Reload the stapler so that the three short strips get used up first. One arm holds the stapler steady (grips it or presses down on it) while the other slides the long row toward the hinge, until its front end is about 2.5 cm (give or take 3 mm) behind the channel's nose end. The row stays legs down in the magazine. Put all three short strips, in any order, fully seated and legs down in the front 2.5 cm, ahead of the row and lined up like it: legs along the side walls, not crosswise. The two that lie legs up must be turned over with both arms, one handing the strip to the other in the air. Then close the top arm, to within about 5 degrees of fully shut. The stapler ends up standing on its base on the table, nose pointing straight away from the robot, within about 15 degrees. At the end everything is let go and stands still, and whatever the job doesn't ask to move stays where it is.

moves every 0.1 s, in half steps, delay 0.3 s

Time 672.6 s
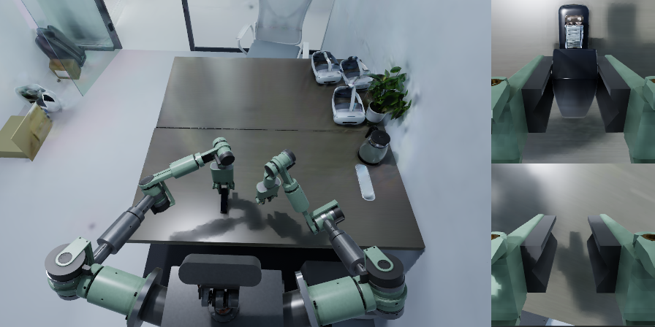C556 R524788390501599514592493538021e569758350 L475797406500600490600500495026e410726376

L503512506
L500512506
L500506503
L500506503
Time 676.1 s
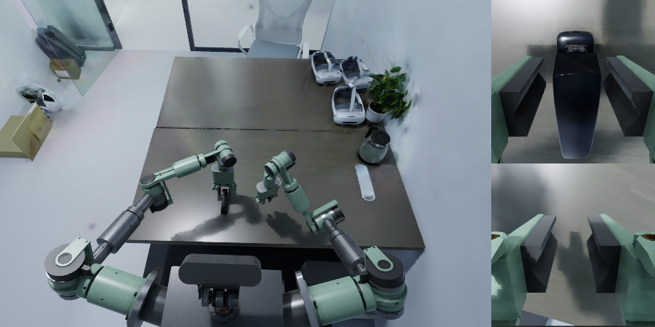C556 R524788390501599514592493538021e569758350 L475806409500599489600500495041e411724376

L500476500500500500515
L501472501500500500511
L501472501
L500482500
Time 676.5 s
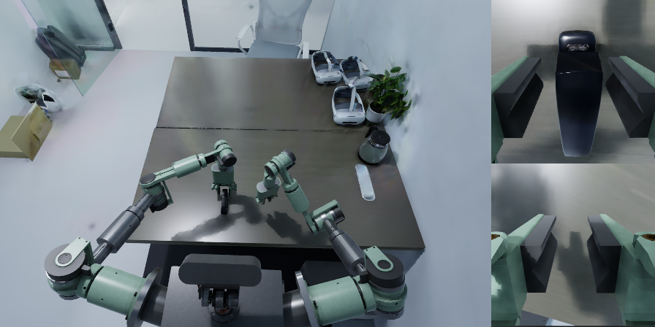C556 R524788390501599514592493538021e569758350 L475805408499599489600500495049e411723376

L500482500500500500505
L500474497500500500505
L500472497
L500472500
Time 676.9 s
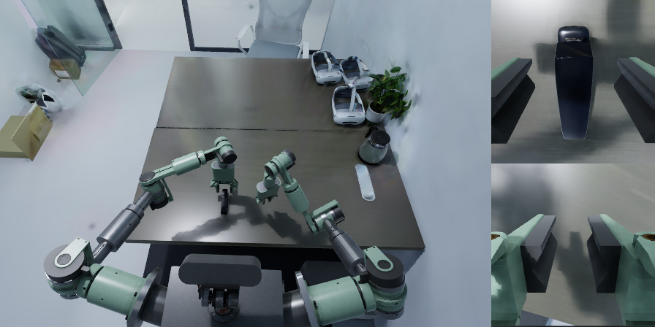C556 R524788390501599514592493538021e569758350 L476800409499599489600500495055e411721377

L500472500
L500472497
L500472497
L500478500
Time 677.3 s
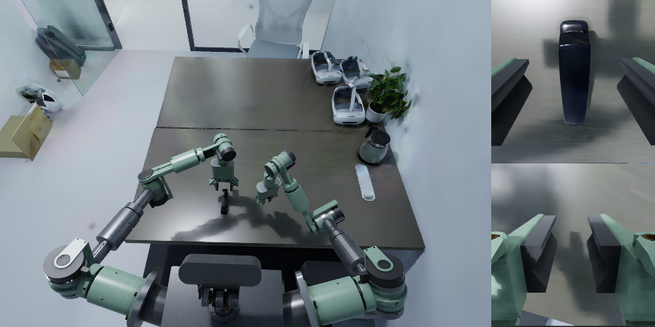C556 R524788390501599514592493538021e569758350 L475794408499599489600500495058e411718378

L500490500
hold
hold
hold
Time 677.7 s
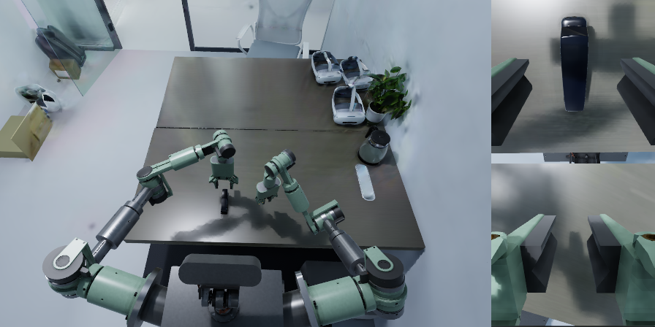C556 R524788390501599514592493538021e569758350 L475789408499599489600500495058e410716379

hold
hold
hold
hold
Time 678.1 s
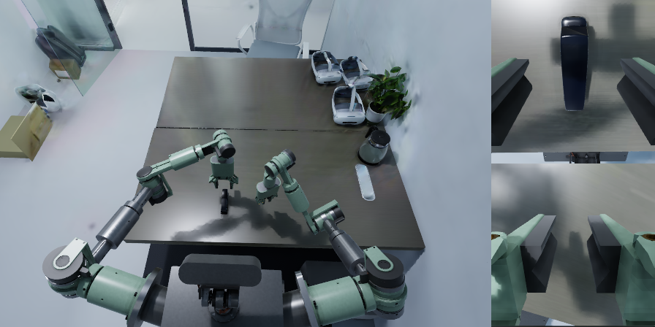C556 R524788390501599514592493538021e569758350 L475789408499599489600500495058e410716379

hold
hold
hold
hold
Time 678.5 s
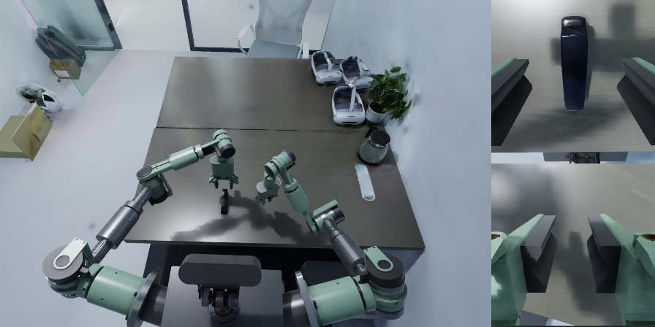C556 R524788390501599514592493538021e569758350 L475789408499599489600500495058e410716379

hold
hold
hold
hold
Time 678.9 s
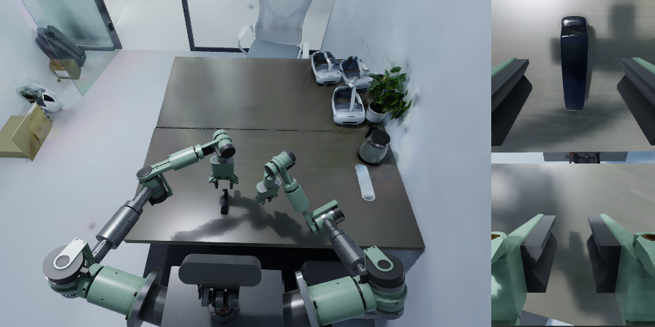C556 R524788390501599514592493538021e569758350 L475789408499599489600500495058e410716379

done
